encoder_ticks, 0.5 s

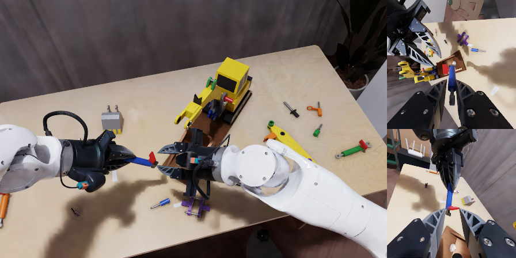R joints -71 -54 48 -119 3 35 29, 411 57 181, 46 74 -49, 87 -29 39, 28. L joints -37 -42 70 -100 8 -33 4, 435 143 182, 19 -68 -71, -27 66 -70, 16. Camera 84 62 819, 52 -12 -84, -23 -97 0
1238,1429,2590,697,2086,2445,2377,28,1628,1576,2848,906,2135,1678,2095,16

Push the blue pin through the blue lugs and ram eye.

1343,1473,2547,843,2129,2346,2602,29,1628,1576,2848,906,2135,1678,2095,0
